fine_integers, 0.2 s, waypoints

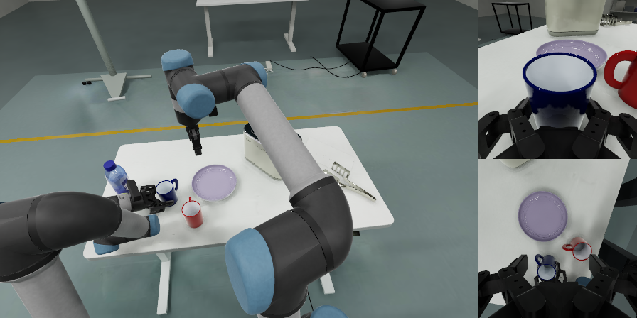R 510 100 323, 0 0 -100, -97 -26 0, 85. L 511 265 36, 44 -79 -43, -87 -49 1, 71. Camera -83 -27 880, 68 -2 -74, -6 -100 -3
51031,10031,32314,-24885,19155,39,8487,51141,26480,3558,19592,-11465,12362,7116

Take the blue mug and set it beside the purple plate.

51031,10031,32314,-24881,19157,53,8500,51120,26534,3689,19555,-11524,12476,8465
